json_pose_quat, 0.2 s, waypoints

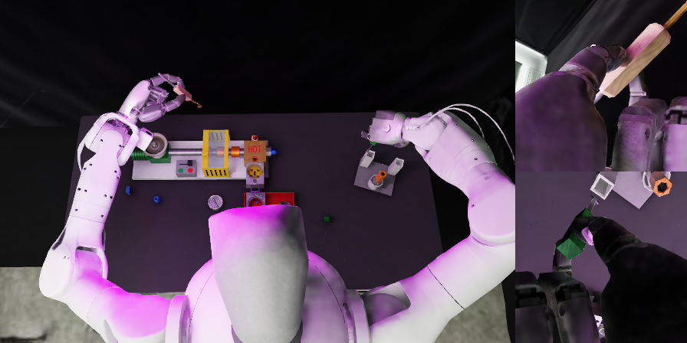R 510 -343 208, 38 -16 -91, -51 -86 -7, 12, tips -45 -84 196, -44 -103 196, -28 -77 98, -6 -78 91, 12 -85 82. L 568 187 377, 14 -98 -12, 99 14 1, 12, tips -43 87 192, -44 108 193, -26 79 99, -6 81 93, 13 87 83. Camera 22 17 1262, 35 -1 -94, -3 -100 0
{"right": {"position": [0.510, -0.343, 0.208], "rotation": [0.024, 0.941, -0.263, 0.211], "gripper": 0.012, "thumb": [-0.045, -0.084, 0.196], "index": [-0.044, -0.103, 0.196], "middle": [-0.028, -0.077, 0.098], "ring": [-0.006, -0.078, 0.091], "little": [0.012, -0.085, 0.082]}, "left": {"position": [0.568, 0.187, 0.377], "rotation": [0.503, 0.495, 0.563, -0.430], "gripper": 0.012, "thumb": [-0.043, 0.087, 0.192], "index": [-0.044, 0.108, 0.193], "middle": [-0.026, 0.079, 0.099], "ring": [-0.006, 0.081, 0.093], "little": [0.013, 0.087, 0.083]}}

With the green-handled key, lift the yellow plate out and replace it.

{"right": {"position": [0.507, -0.355, 0.206], "rotation": [0.028, 0.940, -0.267, 0.211], "gripper": 0.000, "thumb": [-0.045, -0.083, 0.197]}, "left": {"position": [0.568, 0.187, 0.376], "gripper": 0.000, "index": [-0.044, 0.107, 0.193]}}
